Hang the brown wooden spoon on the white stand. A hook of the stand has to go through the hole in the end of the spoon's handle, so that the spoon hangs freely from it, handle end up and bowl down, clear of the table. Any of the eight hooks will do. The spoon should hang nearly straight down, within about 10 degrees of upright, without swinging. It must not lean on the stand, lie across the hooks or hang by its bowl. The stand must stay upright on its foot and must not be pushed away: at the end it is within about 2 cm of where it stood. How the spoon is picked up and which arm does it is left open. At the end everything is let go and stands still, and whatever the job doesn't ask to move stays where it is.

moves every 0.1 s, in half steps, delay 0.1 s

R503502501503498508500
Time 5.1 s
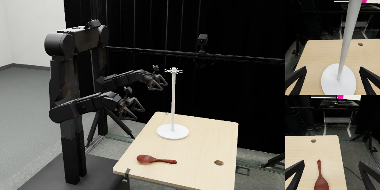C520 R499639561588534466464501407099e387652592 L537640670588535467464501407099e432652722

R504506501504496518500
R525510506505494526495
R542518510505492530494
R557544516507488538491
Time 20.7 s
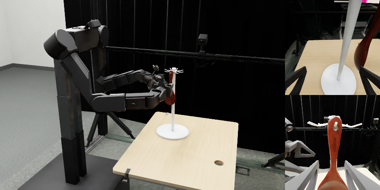C520 R539627643549486586587499450051e445633579 L537640670588535467464501407099e432652722

R453506428502502499510
R467498448501502497515
R474498465501502497510
R484500485502500499506
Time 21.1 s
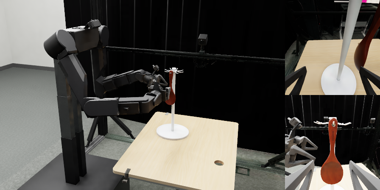C520 R533628633550486586586499450066e438635573 L537640670588535467464501407099e432652722

R489500493
R492502496
R492502496
R492502496
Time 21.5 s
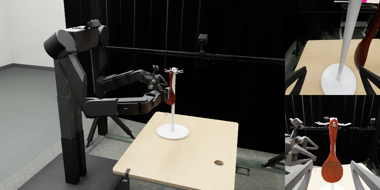C520 R533627632549486586587499450069e437635572 L537640670588535467464501407099e432652722

R492502496
R494502496
R497502497
hold
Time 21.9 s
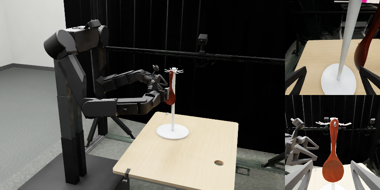C520 R532628632550486586586499450069e437635572 L537640670588535467464501407099e432652722

hold
hold
hold
hold
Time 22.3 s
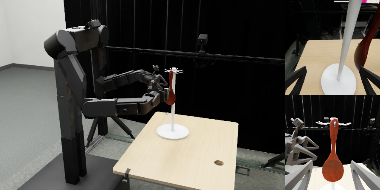C520 R532628632550486586586499450069e436635572 L537640670588535467464501407099e432652722

hold
hold
hold
hold
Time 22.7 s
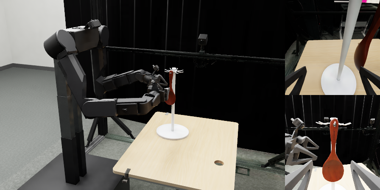C520 R532628632550486586586499450069e436635572 L537640670588535467464501407099e432652722

hold
hold
hold
hold
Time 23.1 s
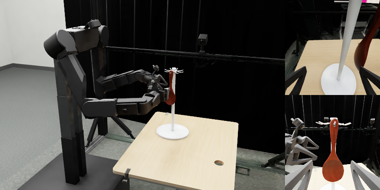C520 R532628632550486586586499450069e436635572 L537640670588535467464501407099e432652722

done
